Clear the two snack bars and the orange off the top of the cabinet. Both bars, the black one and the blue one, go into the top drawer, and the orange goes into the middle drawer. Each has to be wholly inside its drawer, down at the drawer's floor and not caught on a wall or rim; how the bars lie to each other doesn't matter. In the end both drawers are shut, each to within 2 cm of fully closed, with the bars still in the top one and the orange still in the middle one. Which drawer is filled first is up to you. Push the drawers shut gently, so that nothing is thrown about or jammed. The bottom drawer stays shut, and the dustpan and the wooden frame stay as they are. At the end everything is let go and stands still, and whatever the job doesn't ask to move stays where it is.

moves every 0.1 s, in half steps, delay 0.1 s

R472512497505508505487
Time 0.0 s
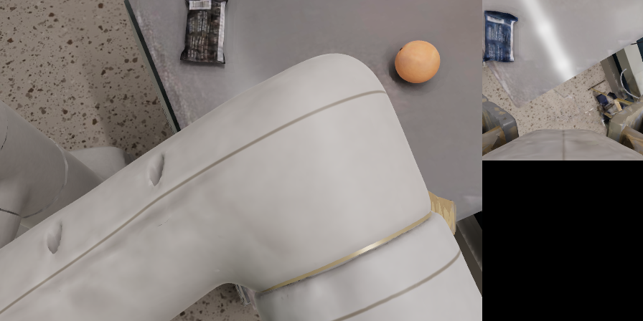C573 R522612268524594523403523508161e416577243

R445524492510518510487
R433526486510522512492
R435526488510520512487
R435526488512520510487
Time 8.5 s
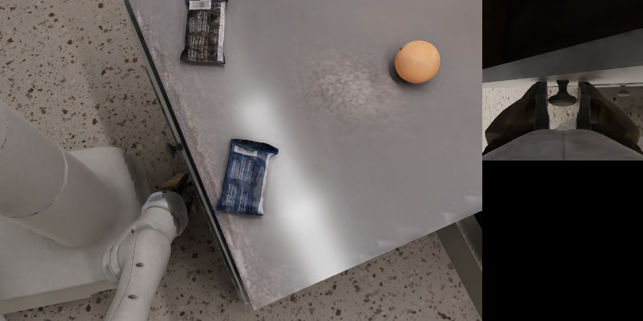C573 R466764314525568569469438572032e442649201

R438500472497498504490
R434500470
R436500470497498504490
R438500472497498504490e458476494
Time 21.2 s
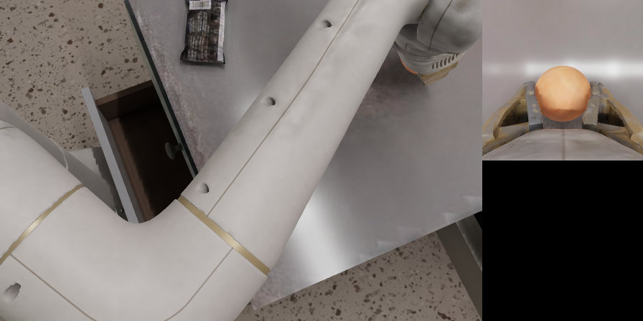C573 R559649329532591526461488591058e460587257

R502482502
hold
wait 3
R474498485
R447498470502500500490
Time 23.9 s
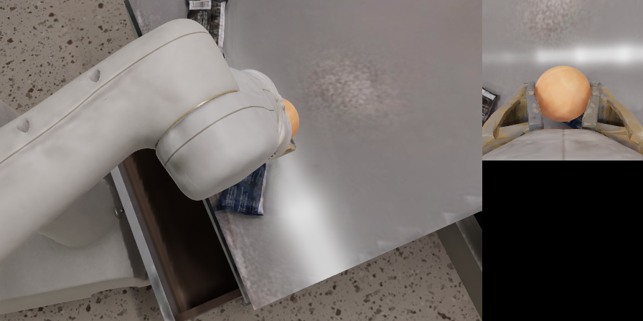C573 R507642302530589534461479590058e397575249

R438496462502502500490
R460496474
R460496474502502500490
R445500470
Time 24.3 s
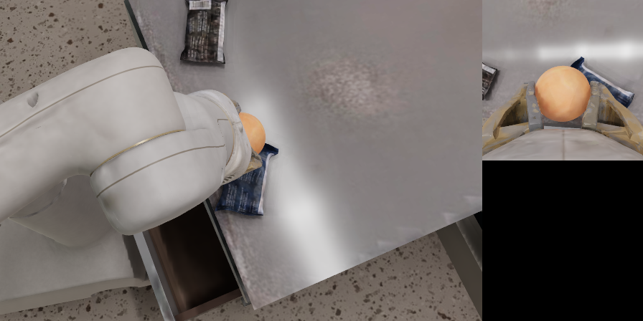C573 R497642296529589535461477589058e385574253

R438498458502502500490
R460496474
R460500474
R445502470502502502490
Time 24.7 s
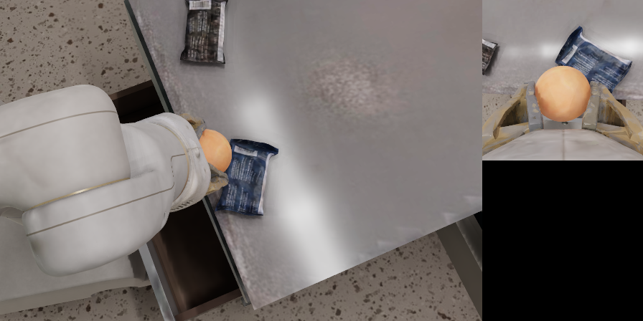C573 R487641291529588537461475589058e373574258

R436500460
R462500475
R467520480502502500490
R457540480
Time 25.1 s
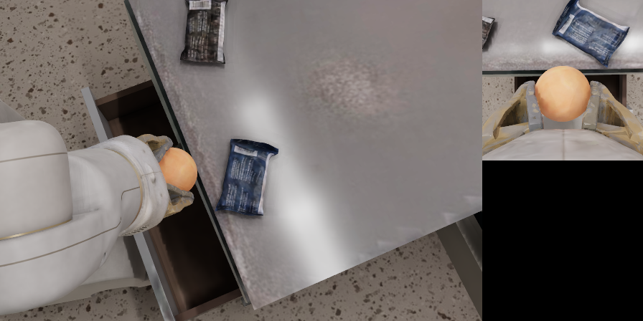C573 R477642285528588538462474589058e364574264

R450546473
R468554484
R485566493
R490572500
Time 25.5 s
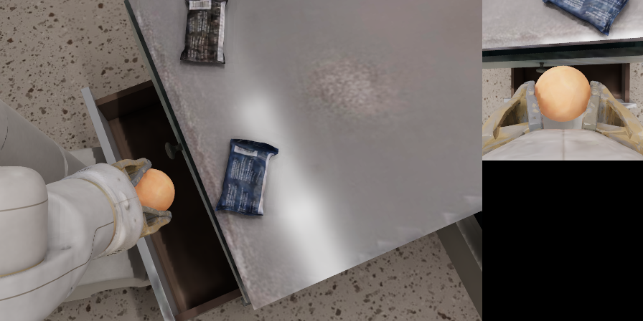C573 R470653282528588539462473589058e359575268

R492546499
R496546501
R499562504
R495576503
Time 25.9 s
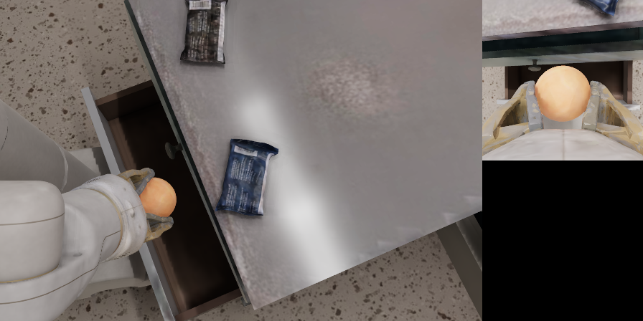C573 R469662282529588538462474589058e360575268

R496548501
R498548502
R500562502e529498475
R495576503
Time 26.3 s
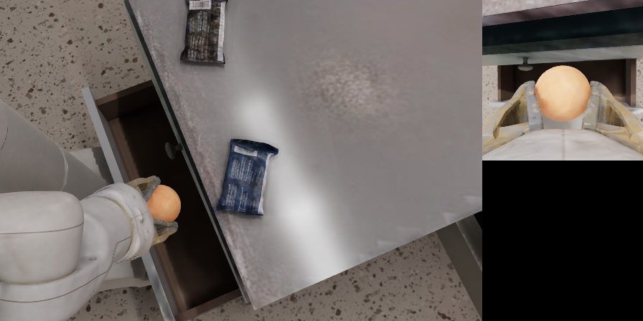C573 R469676282529588538462474589058e365574265

R497548504
R495548505
R499562504
R495576505
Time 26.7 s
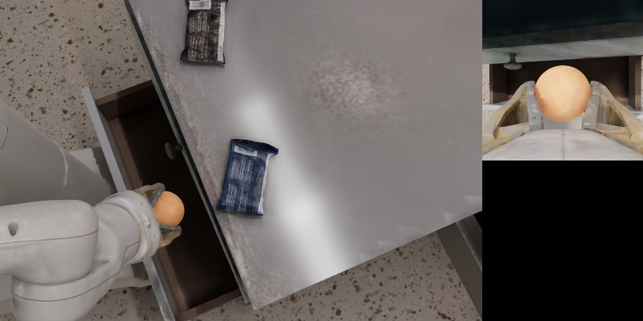C573 R469687283529588538462474589058e371574261

R495550505
R493548503
R499562504
R495576505
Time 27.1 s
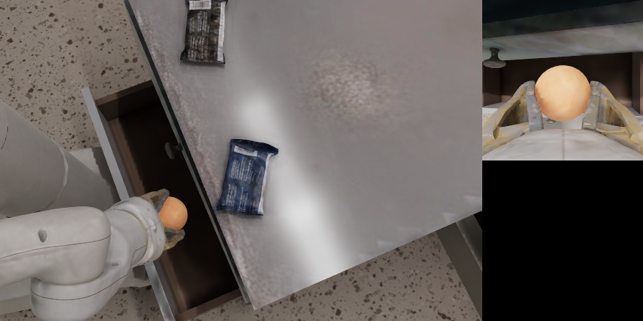C573 R469699283529588538462474589058e380574256

R493550505
R493550505
R497564504
R493576507
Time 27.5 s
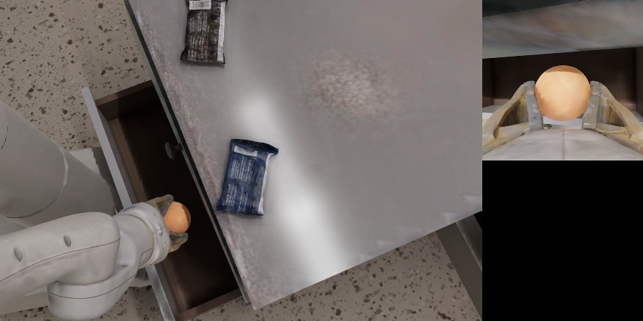C573 R469710284529588538463474589058e392575250

R493550505
R493550505
R497564504
R493576507
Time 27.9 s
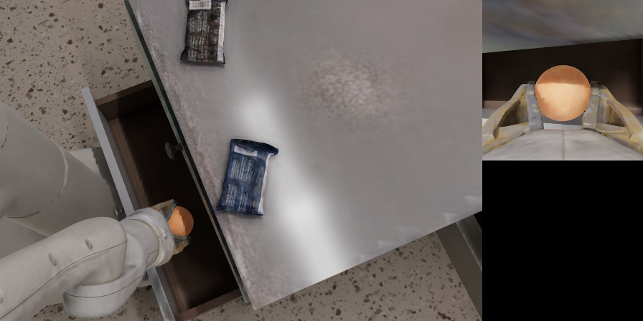C573 R469722284530588538463474589058e407578245

R493550507
R493550505
R499564504
R495578507e623560474
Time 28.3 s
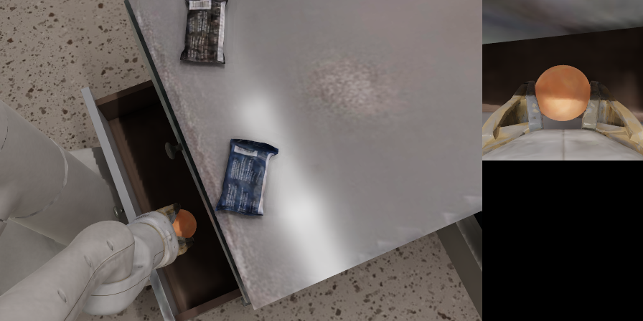C573 R470734285530588538462474589058e426583241

R491552504e577544479
R499550506
R511562506
R508574512
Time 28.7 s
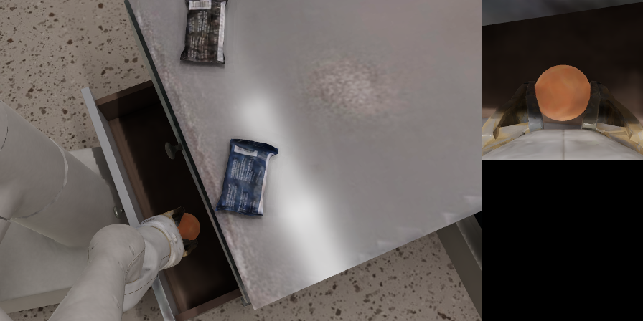C573 R471745286529588538462474589058e445593238

R501548508
R504548509
R519560508
R514568511
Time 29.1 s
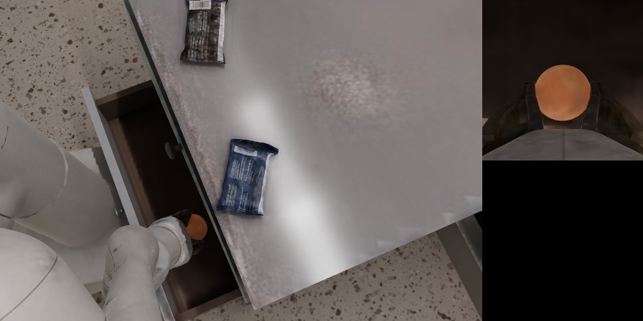C573 R474756288529588538462474589058e462605236

R507548507
R505540507
R507538505
R505536505
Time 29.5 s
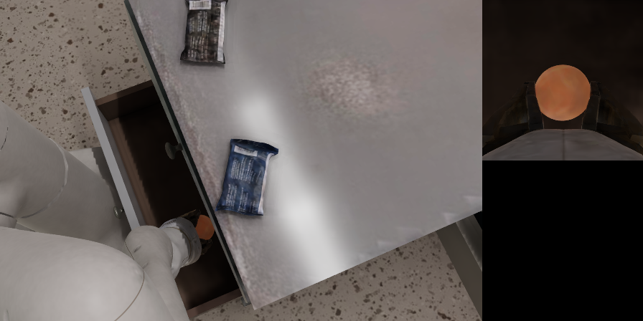C573 R476766289528588538462473589058e473616235

R504530503
R504524503
R502518502
R502514502
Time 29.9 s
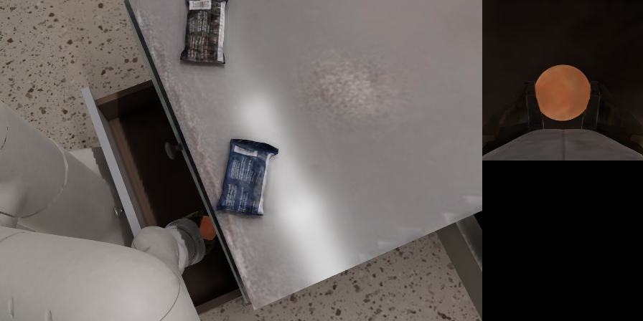C573 R477771290528588538462473589058e477622235

R502512502
R502512502
R502510500
R502510500
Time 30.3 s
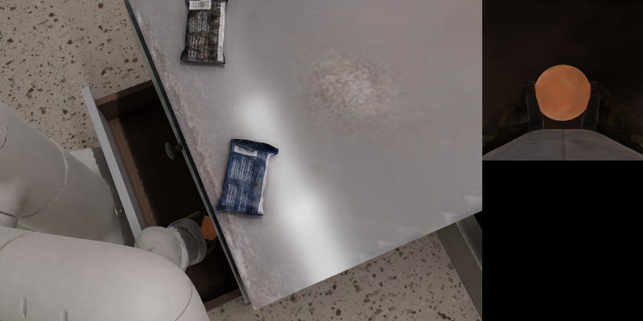C573 R478774290528588538462473589058e479625235

R502510502
R500506502
hold
hold
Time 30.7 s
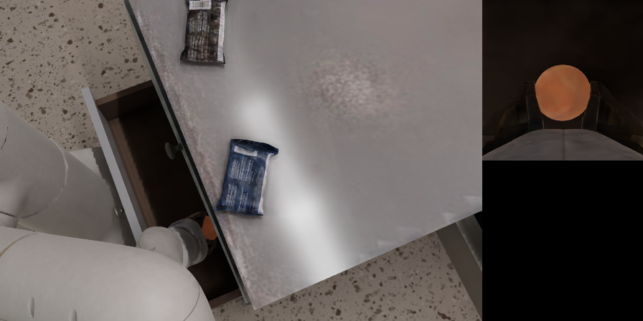C573 R478775290528588538462473589058e480627235

hold
R500498500502500500528
R500498500502500500528
R499484496500500500521
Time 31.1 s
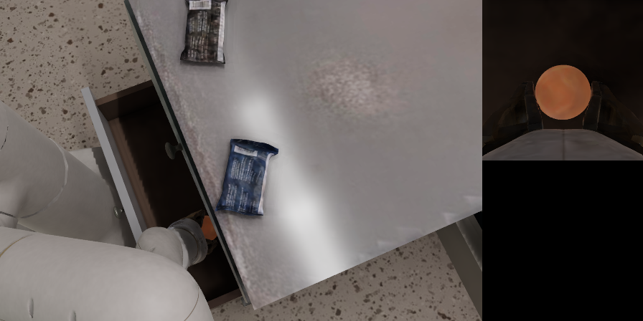C573 R478775290528588539462473588071e480626234

R496468497
R475434489500500498487
R459408480500500498487
R463394469497498504468
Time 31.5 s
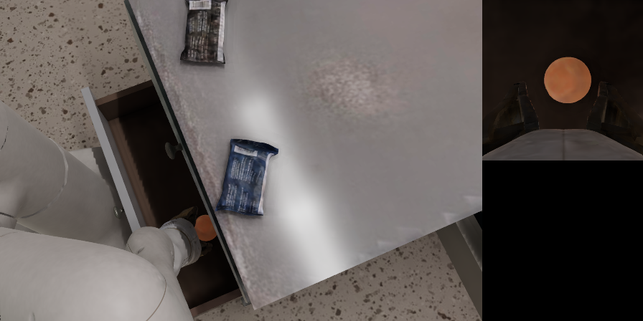C573 R474766289527588539463472589075e472617235

R474388467497496508474
R467402457495496505464
R451420446493496505476
R442458451495498503476
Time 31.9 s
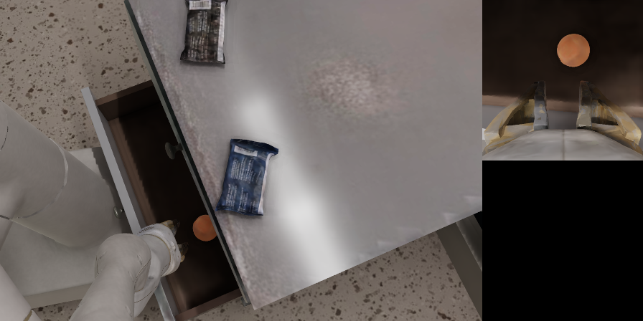C573 R464747281520591537463472588030e446594237

R445486457498500500486
R436500462500500502493
R458500474
R458510474500500502488
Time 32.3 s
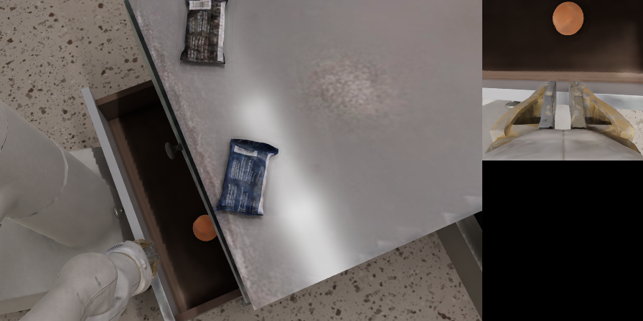C573 R454744274518591536462473588012e429588234

R446518472500498502488
R435524464
R459546478
R481566492
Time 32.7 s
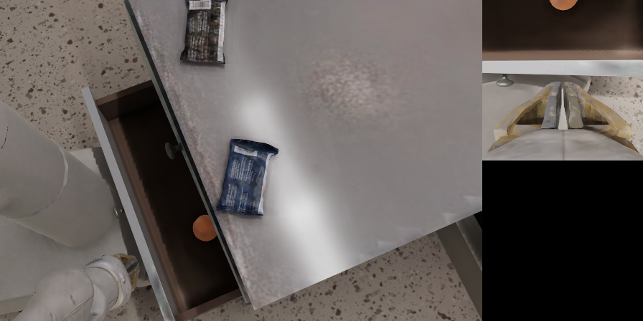C573 R444748267519592535462474589000e427592229

R485576505501498506500
R483550503501498506500
R504530511e539536487
R532522516e538528495
